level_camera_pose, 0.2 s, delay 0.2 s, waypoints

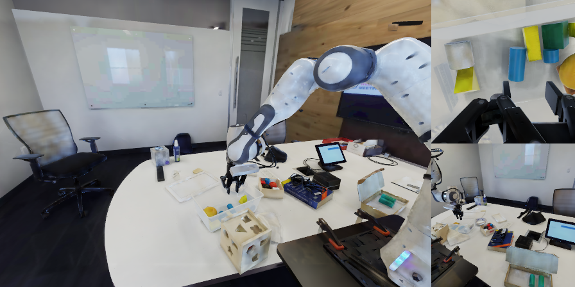R 98 537 751, -1 100 -2, -94 -2 -35, 44. Camera 671, 1 35 94, 100 -2 0
R524634438499600498406498465044

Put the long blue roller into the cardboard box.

R523642440500600500407500464044
